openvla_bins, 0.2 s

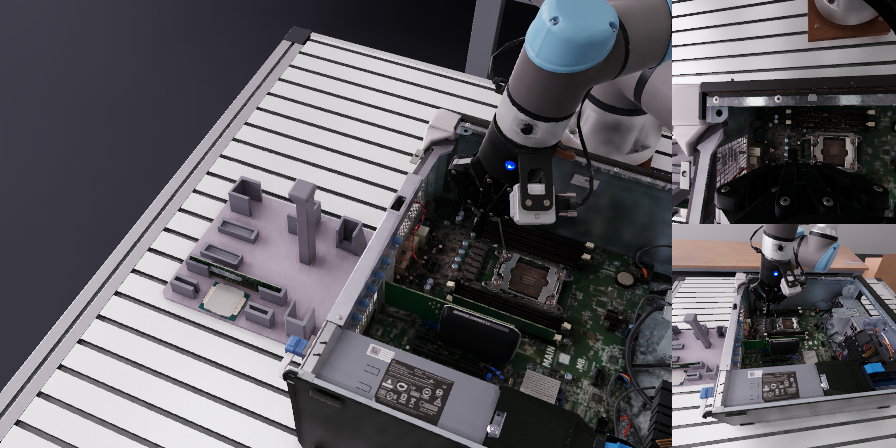R 185 -4 957, -13 59 80, 90 41 -16, 0. Camera 828, 0 -64 -77

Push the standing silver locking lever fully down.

128 125 130 129 126 128 0
